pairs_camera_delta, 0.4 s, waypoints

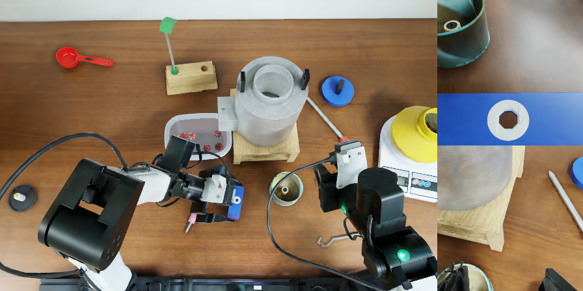R 222 44 746, -20 -51 84, 97 -25 8, 33. L 35 133 865, 85 33 41, -19 92 -34, 87. Camera 898, -1 -35 -94

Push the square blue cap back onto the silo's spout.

R: position x=-2 y=-4 z=-9 rotation rx=+1.6 ry=-0.5 rz=-0.3 grip=+1 | L: position x=+0 y=+0 z=+0 rotation rx=+0.0 ry=+0.1 rz=+0.0 grip=-42
